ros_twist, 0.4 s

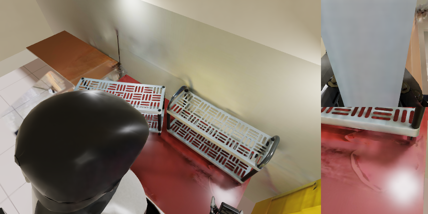R 355 -353 210, 93 23 -29, 24 -97 0, 120. L 397 434 281, 87 49 3, 3 2 -100, 16. Camera 61 -206 1111, 45 39 -80, 65 -76 0

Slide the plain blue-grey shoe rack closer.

right_twist: {linear: {x: 0.000, y: 0.000, z: 0.000}, angular: {x: 0.00, y: 0.00, z: 0.00}}
right_gripper: {position: 0.120}
left_twist: {linear: {x: 0.000, y: -0.001, z: -0.013}, angular: {x: 0.00, y: 0.00, z: 0.00}}
left_gripper: {position: 0.000}
